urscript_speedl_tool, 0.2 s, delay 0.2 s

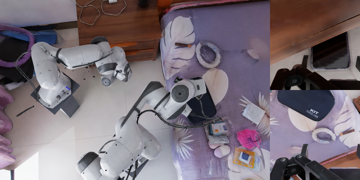R 271 1470 472, 28 88 38, -80 0 60, 89. L -127 2284 875, 20 78 59, 94 1 -33, 89. Camera 2303, 0 96 29, 100 0 0

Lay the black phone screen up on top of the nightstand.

speedl(in_tool([0.000, 0.000, 0.000, 0.00, 0.00, 0.00]), a=5) # right
rq_move(0) # right
speedl(in_tool([-0.011, 0.000, 0.016, 0.00, 0.00, 0.00]), a=5) # left
rq_move(0) # left
